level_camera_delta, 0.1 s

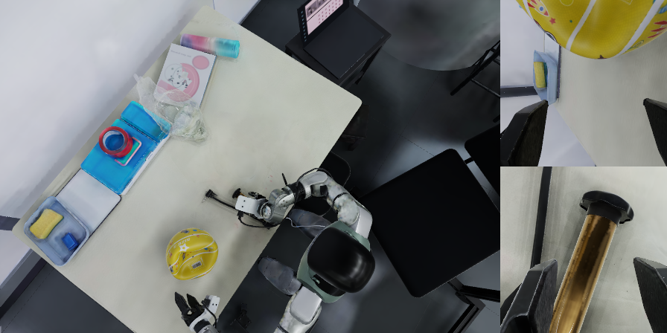R -7 1227 175, -46 81 36, 29 -24 93, 49. L -214 1173 -137, -61 41 68, 40 90 -18, 61. Camera 1284, 0 97 24, 100 0 0

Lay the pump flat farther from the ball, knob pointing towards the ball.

R498525504502499500499 L500500500500500500499
